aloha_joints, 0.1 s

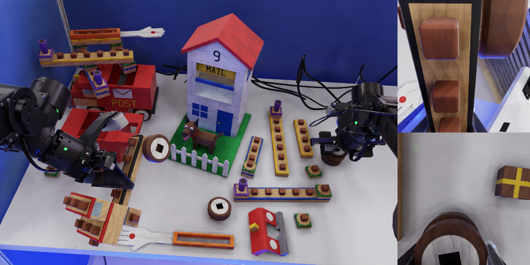R joints -9 138 119 -47 -3 -7, 558 -385 37, 39 -2 -92, -3 -100 1, 51. L joints -12 106 93 -62 43 12, 364 106 185, 0 -71 -71, -51 -61 61, 31. Camera 8 -6 701, 68 -4 -73, -2 -100 3
[-0.209, 1.859, 1.631, -1.085, 0.746, 0.218, 0.37, -0.149, 2.405, 2.081, -0.819, -0.057, -0.129, 0.60]

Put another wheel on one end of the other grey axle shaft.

[-0.209, 1.859, 1.631, -1.085, 0.746, 0.218, 0.00, -0.148, 2.395, 2.126, -0.871, -0.060, -0.130, 0.11]
